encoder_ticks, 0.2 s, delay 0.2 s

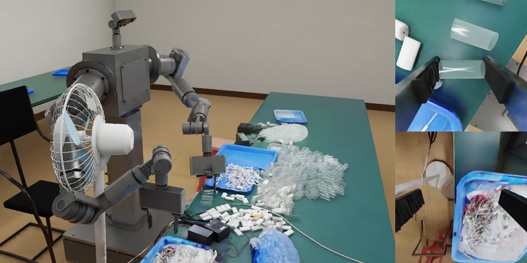R joints 126 -37 -100 -99 53 127 -63, 407 -532 83, 0 -1 -100, 100 3 0, 96. L joints 27 109 -2 -37 -59 68 -17, 449 -116 27, 13 -24 -96, -87 -49 0, 49. Camera 936 -1617 900, -32 88 -34, 94 34 0
3482,1623,909,921,2648,3491,1331,96,2355,3294,2027,1623,1373,2827,1852,49

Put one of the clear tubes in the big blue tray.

3482,1623,909,921,2648,3491,1331,96,2273,3257,2018,1512,1319,2924,1807,37
